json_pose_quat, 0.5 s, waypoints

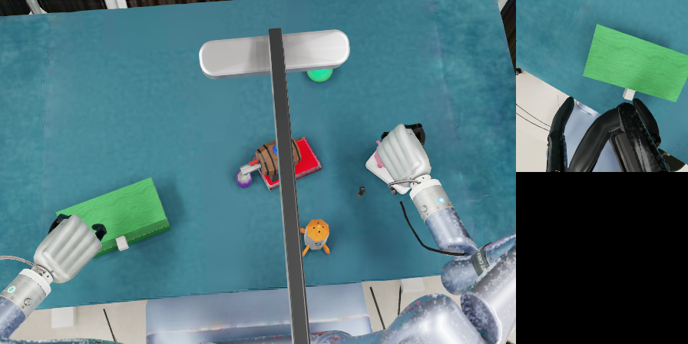R 410 -317 158, 46 -37 -81, 74 67 11, 25, tips -10 94 117, -24 118 144, -25 78 85, -39 80 71, -56 81 63. L 270 340 174, 14 1 -99, 55 -83 7, 74, tips 38 79 134, 53 144 142, 40 78 77, 54 79 64, 69 81 54. Camera -60 29 1331, 35 -3 -94, -9 -100 0
{"right": {"position": [0.410, -0.317, 0.158], "rotation": [0.301, 0.402, 0.861, -0.075], "gripper": 0.025, "thumb": [-0.010, 0.094, 0.117], "index": [-0.024, 0.118, 0.144], "middle": [-0.025, 0.078, 0.085], "ring": [-0.039, 0.080, 0.071], "little": [-0.056, 0.081, 0.063]}, "left": {"position": [0.270, 0.340, 0.174], "rotation": [0.014, 0.955, 0.289, 0.069], "gripper": 0.074, "thumb": [0.038, 0.079, 0.134], "index": [0.053, 0.144, 0.142], "middle": [0.040, 0.078, 0.077], "ring": [0.054, 0.079, 0.064], "little": [0.069, 0.081, 0.054]}}

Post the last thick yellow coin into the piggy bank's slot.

{"right": {"position": [0.421, -0.306, 0.139], "rotation": [0.358, 0.303, 0.873, -0.135], "gripper": 0.000, "index": [-0.024, 0.117, 0.144], "middle": [-0.024, 0.078, 0.085]}, "left": {"gripper": 0.080, "index": [0.053, 0.143, 0.142]}}
